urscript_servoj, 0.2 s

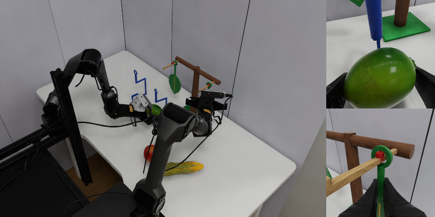R joints 10 112 -55 -31 -54 17, 488 -122 224, 81 58 -6, 58 -81 0, 8. L joints -43 123 -37 -32 -55 5, 369 92 44, 85 -21 -47, -23 -97 1, 88. Camera -341 -748 1080, 50 54 -68, 74 -68 0
servoj([0.1726, 1.9509, -0.9569, -0.5472, -0.9411, 0.2959]) # right
rq_move(234) # right
servoj([-0.7585, 2.1536, -0.6511, -0.5639, -0.9657, 0.0809]) # left
rq_move(31) # left

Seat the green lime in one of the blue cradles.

servoj([0.1726, 1.9506, -0.9568, -0.5462, -0.9411, 0.2951]) # right
rq_move(255) # right
servoj([-0.7375, 2.1744, -0.6909, -0.5448, -0.9436, 0.1042]) # left
rq_move(113) # left
